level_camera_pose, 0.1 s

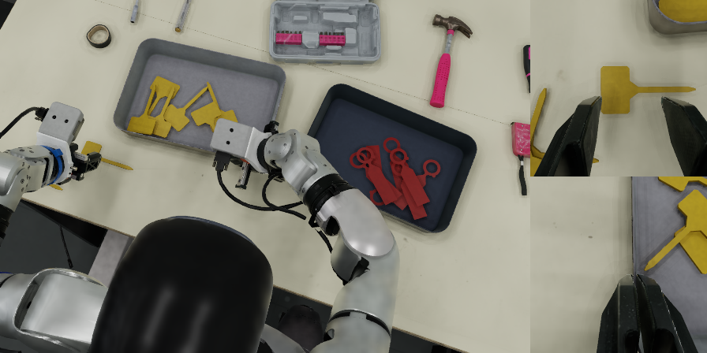R -54 888 321, -59 77 24, 26 -11 96, 3. L -294 874 321, 18 87 47, 94 -2 -34, 45. Camera 925, 0 95 31, 100 0 0
R487722330441577524526489596003 L426719330518587547594498466045

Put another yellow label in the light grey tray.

R487722330441577524526489596000 L423720329516587546595499467046
